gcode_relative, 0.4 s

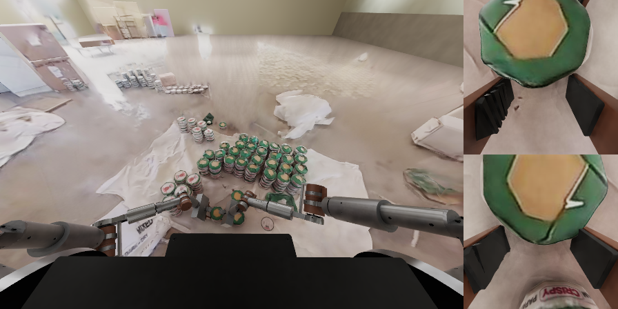R 427 50 33, 11 38 -92, 97 -26 1, 60. L 444 150 35, -4 -41 -91, -100 9 0, 52. Base. Camera 153 0 964, 67 0 -75, 0 -100 1

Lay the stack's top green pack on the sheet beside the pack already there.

T1 G91 G1 X1.3 Y5.4 Z2.4 A1.4 B-0.2 C0.1 S72.0
T2 G91 G1 X0.0 Y-1.4 Z-4.1 A-0.6 B0.1 C0.1 S72.0
